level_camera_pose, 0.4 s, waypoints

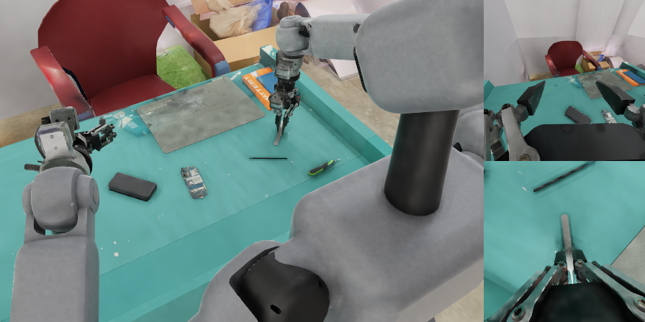R 119 866 984, -6 99 -16, -95 0 31, 12. L -336 573 672, -25 28 93, 96 -1 26, 88. Camera 877, 0 71 70, 100 0 0
R530717496494599484405500531012 L416643418475528593596499526088

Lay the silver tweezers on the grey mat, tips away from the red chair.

R530708496495599484405500531000
